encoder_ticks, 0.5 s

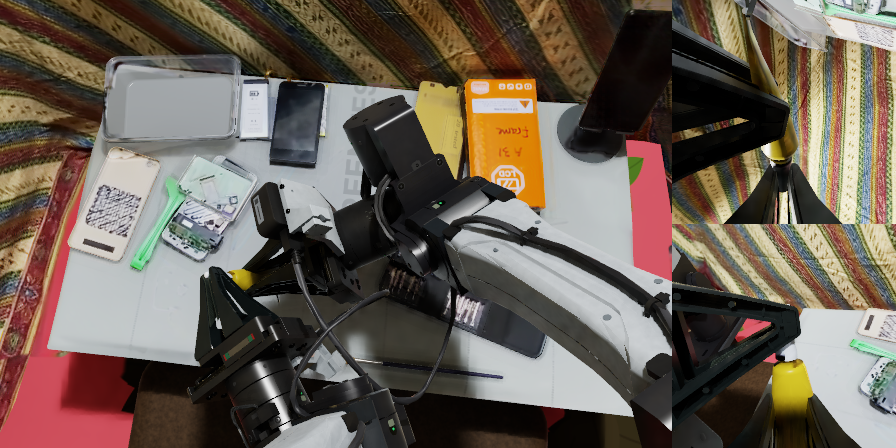R joints 33 106 57 -7 -68 -41, 227 87 121, -33 89 -31, 94 28 -21, 20. L joints -72 100 52 -87 -76 16, 215 119 156, 86 48 -17, -50 74 -45, 9. Camera 126 7 663, 28 1 -96, 1 -100 -1
2429,3250,2699,1967,1275,1585,20,1233,3190,2637,1059,1188,2235,9

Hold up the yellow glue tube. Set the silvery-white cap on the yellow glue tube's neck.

2430,3251,2700,1974,1274,1584,13,1234,3191,2638,1058,1191,2233,26
